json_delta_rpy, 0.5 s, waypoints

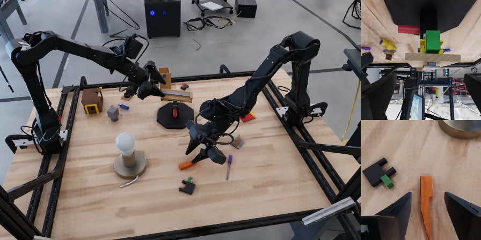R -131 -23 43, -22 67 -71, 95 32 0, 38. L 133 43 149, -12 -79 -59, 99 -15 -1, 79. Camera -659 95 726, 72 -11 -69, -15 -99 0

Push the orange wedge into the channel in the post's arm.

{"right": {"position": {"x": -8.1, "y": 25.5, "z": -26.6}, "rotation": {"roll": 0.1, "pitch": -0.1, "yaw": 0.3}, "grip": 0.47}, "left": {"position": {"x": 0.1, "y": -0.1, "z": 0.0}, "rotation": {"roll": -0.1, "pitch": 0.0, "yaw": 0.0}}}
